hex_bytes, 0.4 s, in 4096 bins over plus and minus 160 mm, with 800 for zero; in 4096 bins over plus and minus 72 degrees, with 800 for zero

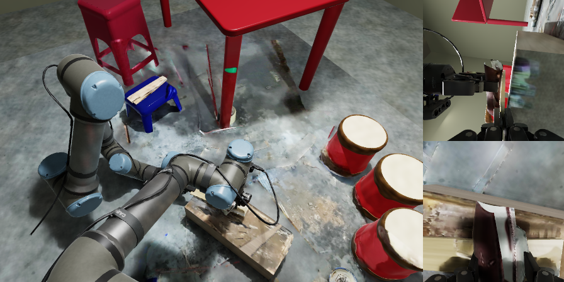R 67 907 382, -3 100 -7, 90 0 -43, 51. L -74 937 448, 89 -15 -43, 8 98 -18, 6. Camera 1034, 0 81 59, 100 0 0

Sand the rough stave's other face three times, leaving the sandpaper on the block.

7ED6F780C7FF7FC816DEF7FB809800800800800FED
